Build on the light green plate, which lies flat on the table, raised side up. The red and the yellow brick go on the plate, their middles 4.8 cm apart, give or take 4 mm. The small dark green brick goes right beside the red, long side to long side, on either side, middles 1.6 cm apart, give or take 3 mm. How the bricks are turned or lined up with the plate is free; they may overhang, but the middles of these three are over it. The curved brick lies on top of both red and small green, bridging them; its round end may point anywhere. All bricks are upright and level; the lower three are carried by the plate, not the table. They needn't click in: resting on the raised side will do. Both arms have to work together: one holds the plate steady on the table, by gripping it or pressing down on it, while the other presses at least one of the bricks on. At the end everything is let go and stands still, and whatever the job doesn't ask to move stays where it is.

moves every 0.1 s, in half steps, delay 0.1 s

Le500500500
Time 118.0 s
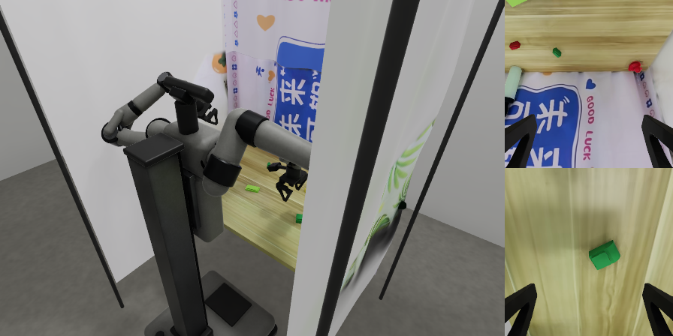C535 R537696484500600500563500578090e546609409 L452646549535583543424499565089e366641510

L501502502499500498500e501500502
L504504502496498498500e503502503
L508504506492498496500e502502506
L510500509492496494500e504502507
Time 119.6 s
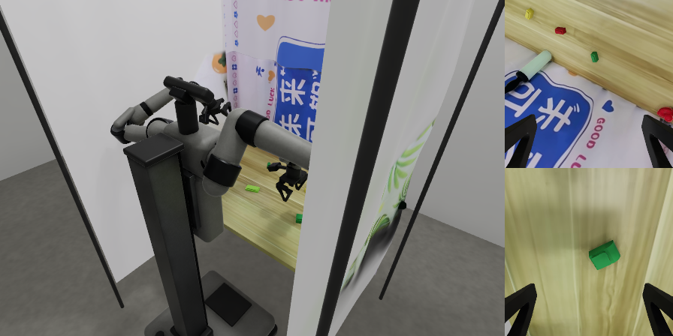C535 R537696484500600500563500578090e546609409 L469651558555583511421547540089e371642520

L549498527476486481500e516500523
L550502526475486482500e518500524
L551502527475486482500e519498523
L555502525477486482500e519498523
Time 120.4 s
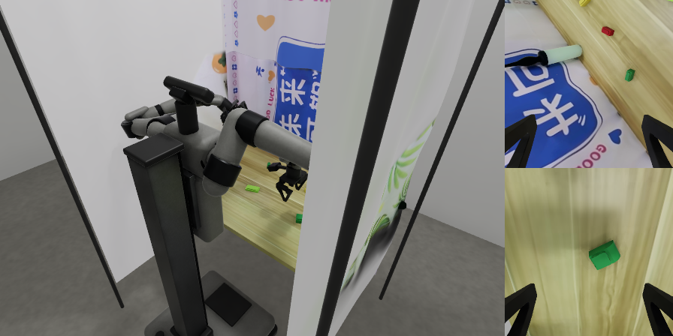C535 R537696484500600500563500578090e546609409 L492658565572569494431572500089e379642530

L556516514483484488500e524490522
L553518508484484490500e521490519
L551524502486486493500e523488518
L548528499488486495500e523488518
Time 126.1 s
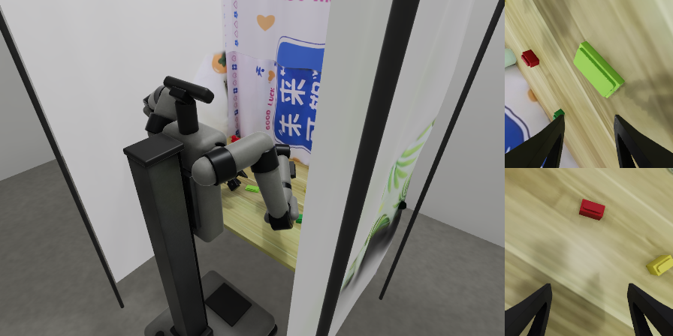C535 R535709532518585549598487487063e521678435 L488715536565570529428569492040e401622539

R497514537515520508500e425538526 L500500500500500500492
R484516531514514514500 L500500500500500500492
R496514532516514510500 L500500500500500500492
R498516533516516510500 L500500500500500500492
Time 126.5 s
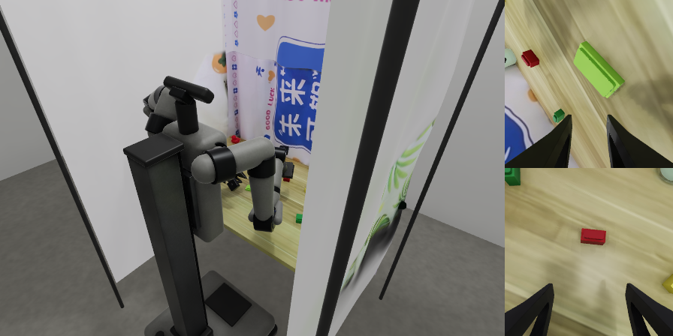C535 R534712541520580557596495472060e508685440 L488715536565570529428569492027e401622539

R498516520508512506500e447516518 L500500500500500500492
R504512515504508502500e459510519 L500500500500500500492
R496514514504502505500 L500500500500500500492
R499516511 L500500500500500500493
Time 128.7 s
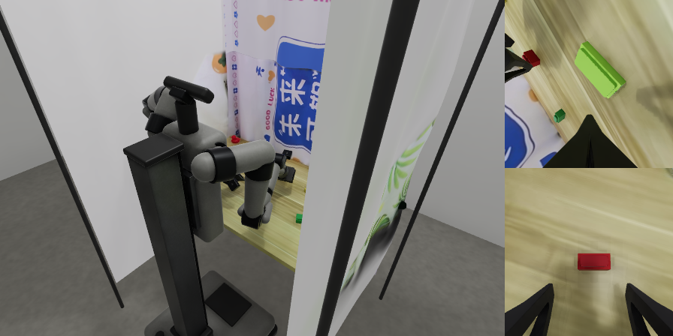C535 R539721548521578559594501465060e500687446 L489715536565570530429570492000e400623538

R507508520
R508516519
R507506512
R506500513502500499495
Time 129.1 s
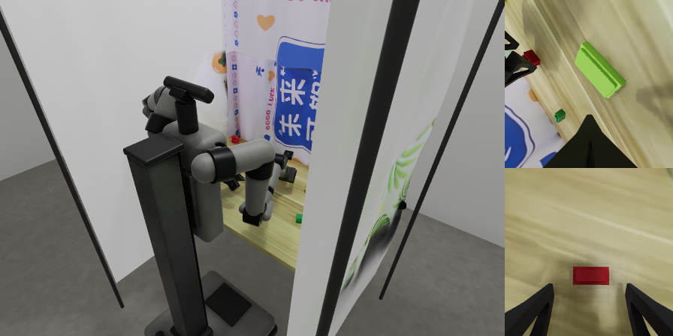C535 R539724551521578559594501465060e500686448 L489715536565570530429570492000e400623538

R506500513502500499495
R506502511500500500494
R506502511
R507500512e495498512
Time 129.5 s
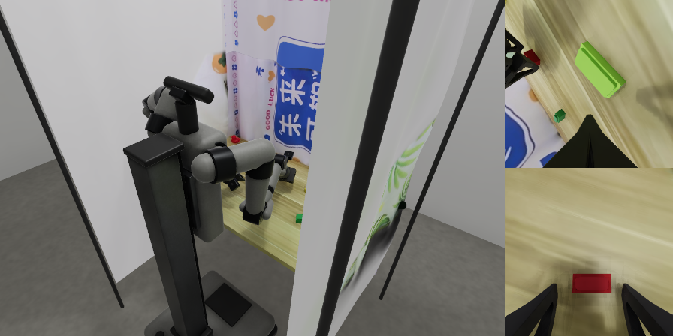C535 R540726553521578559594501465053e500685450 L489715536565570530429570492000e400623538

R506500511502500499492e493498511
R503500510502500499495
R499504506500500500492
R501500502500500500492
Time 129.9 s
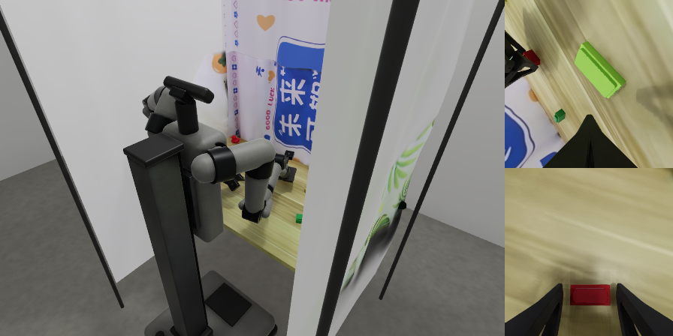C535 R541726554521578560594501465044e500685451 L489715536565570530429570492000e400623538

R503494503502500499492
R504494502502500499492
R503496500502500499492
R503496500502500499492
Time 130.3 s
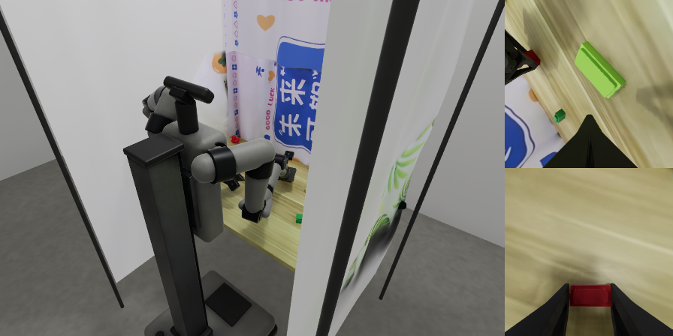C535 R541727555521577560594501465032e500685451 L489715536565570530429570492000e400623538

R503498500499500498492
R501498502499500498495
R500500500500500500495
R500498500500500500506
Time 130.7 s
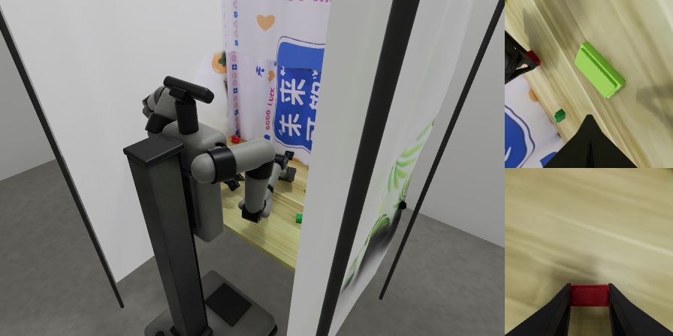C535 R541726555521577560594501465031e500685452 L489715536565570530429570492000e400624538

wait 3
R500472500 L511524501500502500500
R500446500 L525548502500504500500
R497440500495488497500 L525552502
R489458499489474496500 L520538496
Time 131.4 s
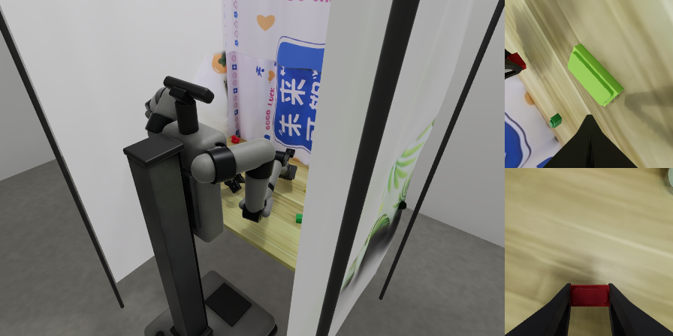C535 R541721554521578559594501465031e502684452 L491720537565570529428569492000e402627539

R478474492486464499500 L512524498
R483484480485466497500 L507520502
R479484481486466499500 L502514499
R473486483487466500500 L500510497
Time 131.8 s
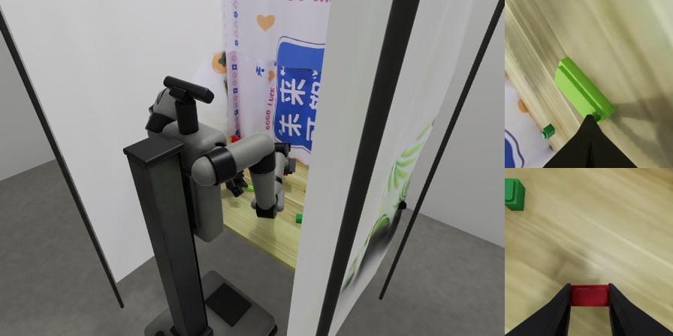C535 R537715553509583555599498487031e513679450 L492725537565571528428569492000e404631539

R477488482489466499500 L497508497
R475488482489464499500 L496510498
R476490481492464499500 L496510498
R477488482493464501500 L496510498
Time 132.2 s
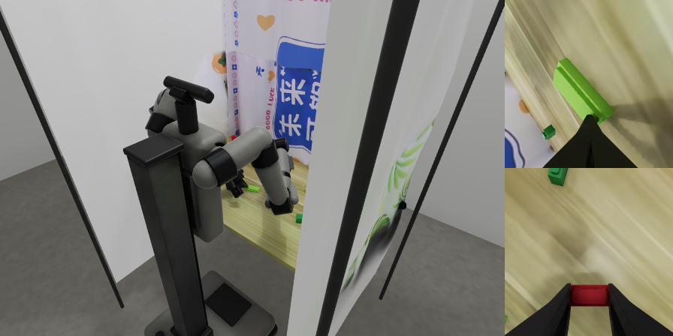C535 R531714549496587549599499511031e524672447 L492726537566570529429570493000e405632539

R476490481496464501500 L497508500
R476492481496464501500 L497508500
R476494481497464503500e547442484 L496506498
R475492482498464504500e541444487 L494506499
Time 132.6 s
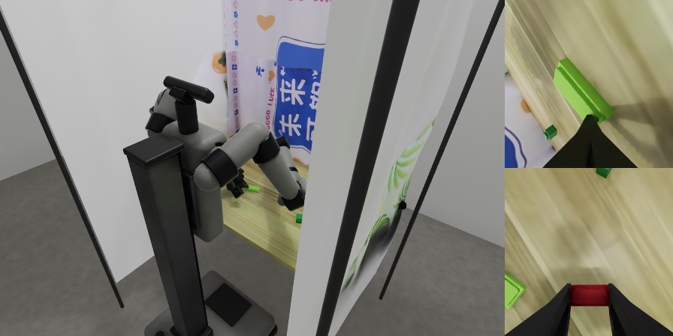C535 R523712546480588543592501539031e535662444 L493726537566569529429571494000e405632539

R482494481498464504500 L496506498
R482498478498464504500 L496504501
R478500479500464503500 L496504498
R478500479501466504500 L496504498
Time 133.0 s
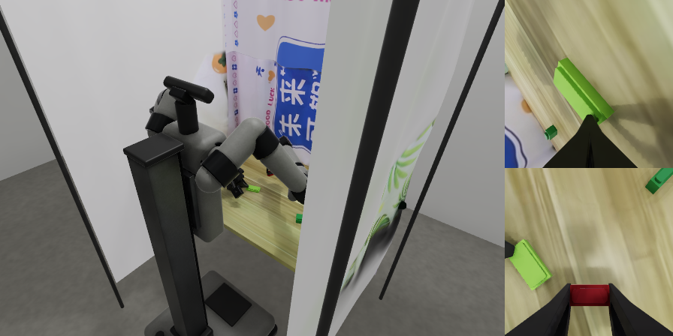C535 R518710543467587537579505561031e540653442 L493726537567569529430571494000e405633539

R478500479502466506500 L494504499e490506498
R479502478502466506500 L494506499e490506498
R479502478505466506500 L493506495
R478502477506466508500 L493504495
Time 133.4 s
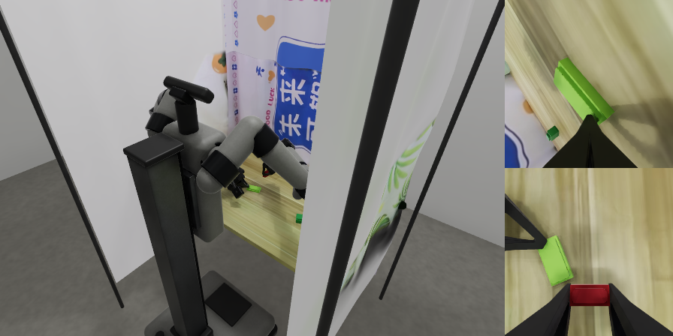C535 R512709540454583530561505579031e543649439 L494726537567568529430571495000e404633539

R477506475506466508500 L493504495
R477508475506468508500 L493504495
R475506476508468509500 L493504495
R472508476509468511500 L493504495
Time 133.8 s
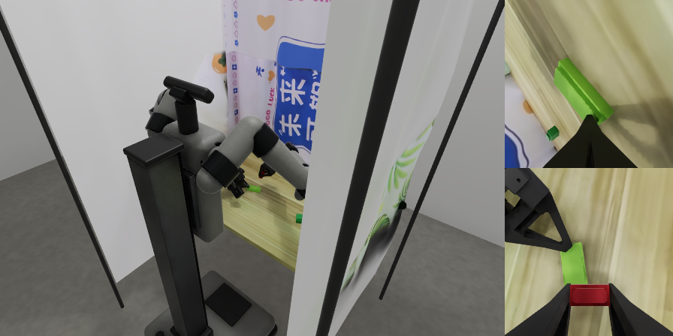C535 R507708537443578524541502591031e543649437 L494726537567568529430571495000e404633539

R474516475510468512500 L493504495
R475520476510470512500 L493504495
R487516485504484507500 L493504495
R498516494 L495504497
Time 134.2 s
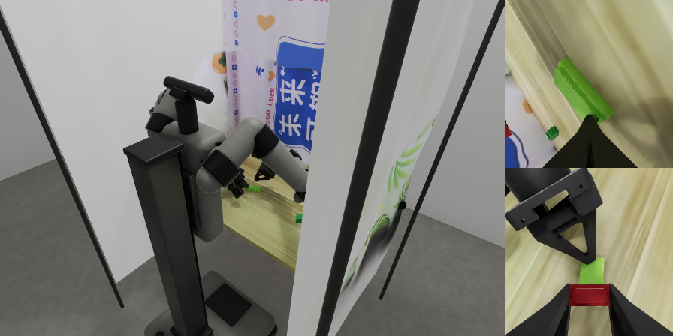C535 R502711532434573517523498597031e543651436 L494726537567569529430571494000e404633539

R502520499499502498500 L496504498
R500524497497504497500 L496504498
R494518499 L497504500
R497514503499504498500 L496504498
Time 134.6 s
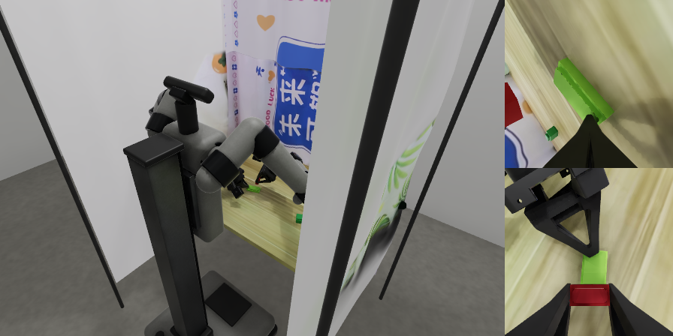C535 R504714532435574517525499597031e542651436 L494726536567569529430571494000e404633539

R496516501 L496504498
R496518498497504500500 L496504498
R494514499 L497504500
R494512499 L496504498
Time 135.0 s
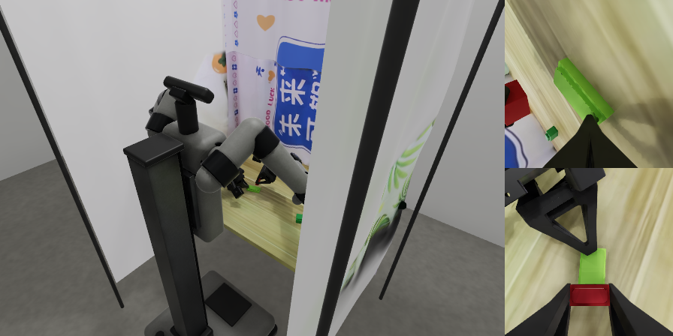C535 R504715532436575518526499597031e542652436 L493726536567569529430571494000e404633539

R496514501 L496504498
R496512498 L497504500
R494508499 L497504500
R494504499 L497504500
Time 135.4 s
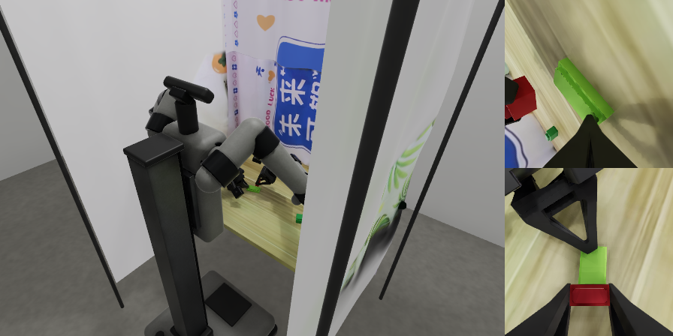C535 R504716532436575518527500596031e542653436 L493726536567569529430571494000e404633539

R496504501 L496504498
R496504501 L496504498
R494504499 L497504500
R496504498 L497504500
R497504500 L497504500
L497504500
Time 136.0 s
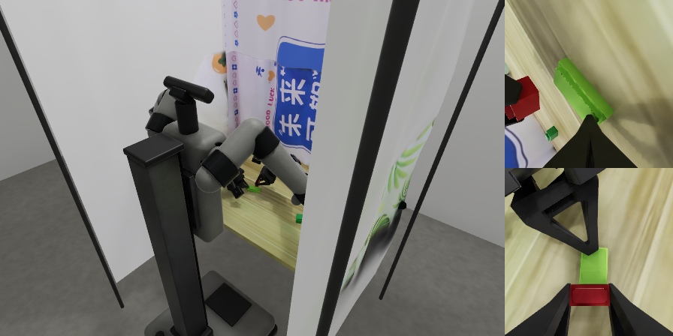C535 R503717532436575518527500596031e541653436 L493726536567569529430571494000e404633539

L497504500
L497504500
L497504500
L497504500
R504504502497506490500 L497504500
R507508505495508481500 L496504498
R500508503496506485500 L497504500
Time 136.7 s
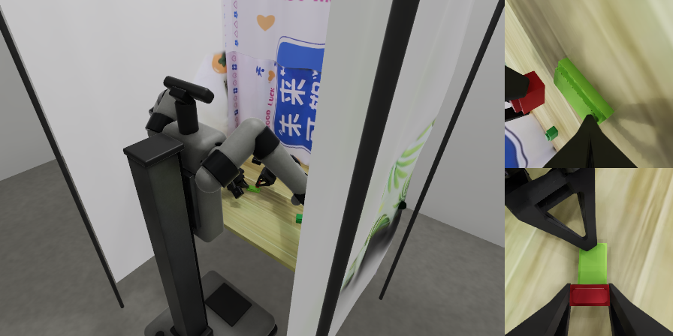C535 R503720531441579517530502595031e541653437 L493726536567569529430571494000e404633539

R503500510501504492500 L496504498
R502504506 L496504498
R500504503 L497504500
R498504501 L497504500
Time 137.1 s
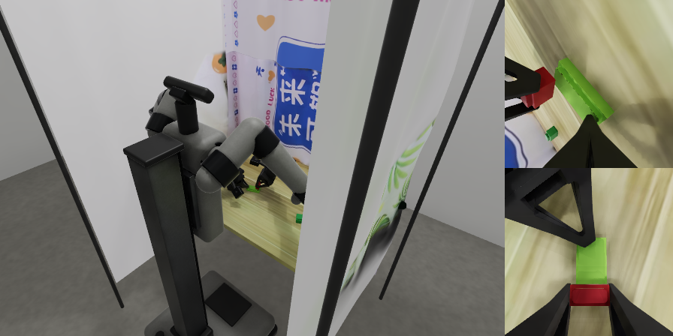C535 R504721533444581519532500595031e541653437 L493726536567569529430571494000e404633539

R501508502499502498500 L497504500
R501508502 L497504500
R497508500499502498500 L497504500
R499506498 L496504498
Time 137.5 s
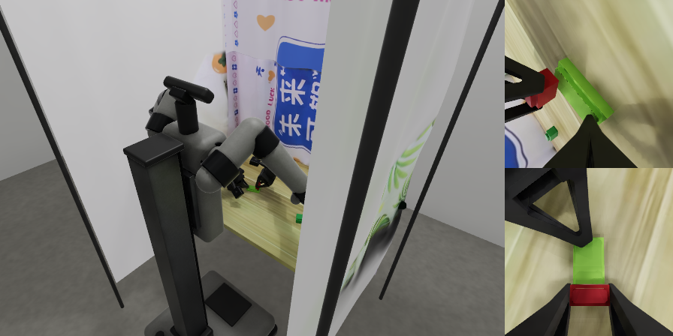C535 R504722533445581519533500594031e541653438 L493726536567569529430571494000e404633539

R500504497 L496504498
L497504500
L497504500
L497504500
L497504500
L497504500
L497504500
L497504500
L497504500
L497504500
L497504500
L497504500
R502504499 L497504500
R502506499 L497504500
R500510497 L497504500
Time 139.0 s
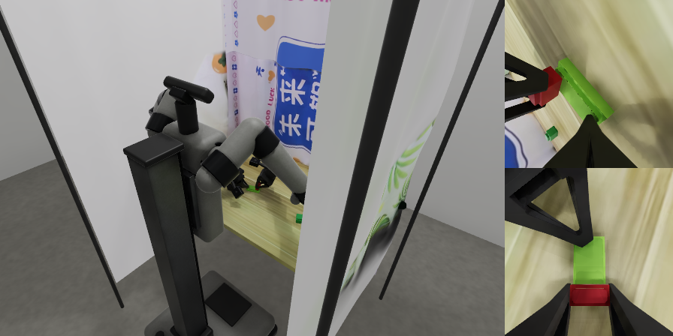C535 R504722533446582519533500594031e541653438 L493726536567569529430571494000e404633539

R501512494 L497504500
R499508496 L497504500
R499506496 L496504498
R499506498 L497504500
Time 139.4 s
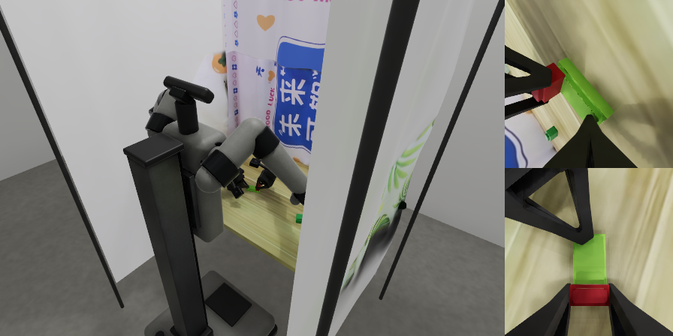C535 R504723533446582519533500594031e541654438 L493726536567569529430571494000e404633539

R499506498 L497504500
R500506497 L497504500
R500506497 L497504500
R499504498 L497504500
R499504498 L497504500
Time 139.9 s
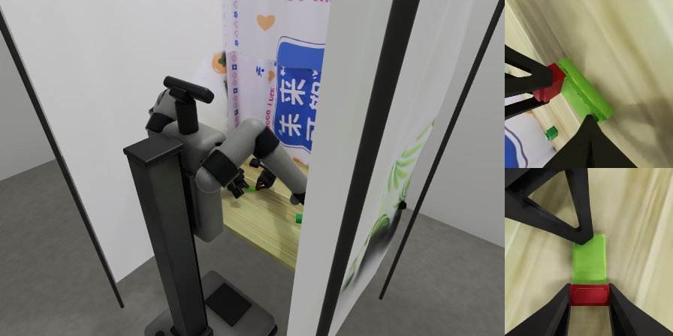C535 R504724533446582519533500594031e540654438 L493726536567569529430571494000e404633539

L497504500
L497504500
L497504500
L497504500
L497504500
R500502497 L497504500
R500504497 L497504500
R499502498 L497504500
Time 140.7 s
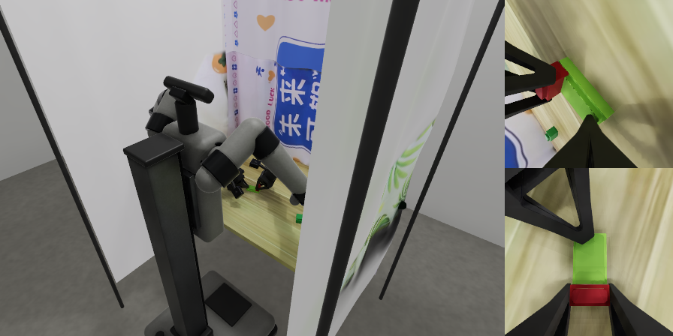C535 R504724533446582519533500594031e540654438 L493726536567569528430571494000e404633539

L497504500
L497504500
L497504500
L497504500
L497504500
L497504500
L497504500
L497504500
L497504500
L497504500
L497504500
L497504500
R500502497502500509500 L497504500
R500504497506500516500 L497504500
R499506496503500513500 L497504500
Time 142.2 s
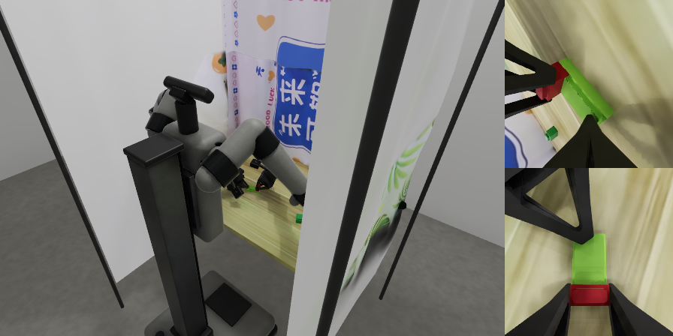C535 R504724533443580521533499594031e540654437 L493726536567569528430571494000e404633539

R501508494 L497504500
R502510493 L497504500
R503510495 L497504500
R501508494 L497504500
